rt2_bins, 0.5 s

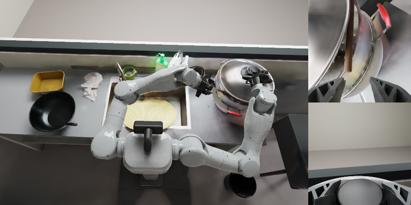R 463 -580 401, 97 -15 -18, -15 -99 -2, 50. L 364 -356 327, 9 -75 -66, -70 42 -58, 29. Camera -185 -31 1191, 46 1 -89, 4 -100 0

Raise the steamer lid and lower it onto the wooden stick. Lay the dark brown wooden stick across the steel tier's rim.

0 128 128 119 128 128 128 231 128 129 129 128 128 128 157
